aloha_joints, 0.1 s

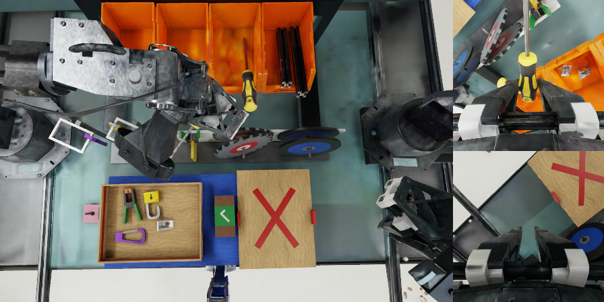R joints 49 -25 28 -1 72 0, -209 -285 241, -20 17 -96, 66 76 0, 20. L joints -5 12 -14 14 83 120, 8 14 245, 21 -16 -96, 59 80 -1, 27. Camera -147 -6 682, 16 -2 -99, -2 -100 2
[-0.087, 0.214, -0.239, 0.236, 1.451, 2.092, 0.44, 0.861, -0.443, 0.483, -0.010, 1.260, 0.004, 0.32]

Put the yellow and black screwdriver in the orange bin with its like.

[0.060, 0.334, -0.433, 0.243, 1.528, 2.047, 0.00, 0.861, -0.443, 0.483, -0.010, 1.260, 0.004, 0.32]
